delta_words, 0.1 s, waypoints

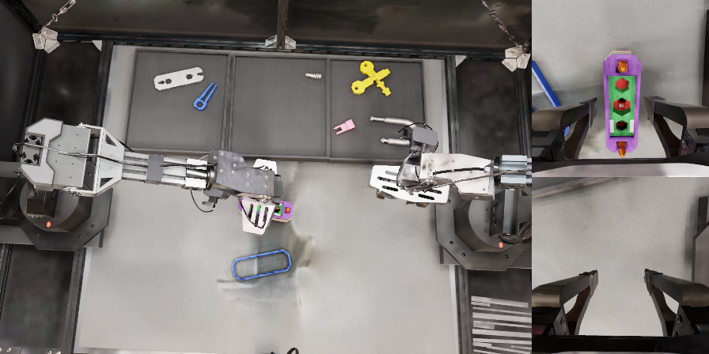R 277 964 187, 2 100 -1, 97 -2 -24, 49. L -6 994 173, -2 100 1, 18 -1 98, 49. Camera 1061, 0 97 23, 100 0 0

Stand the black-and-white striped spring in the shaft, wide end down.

R left 18 down 1 away 27 ccw 8 open 1 L right 4 up 26 away 1 tipright 1 open 1
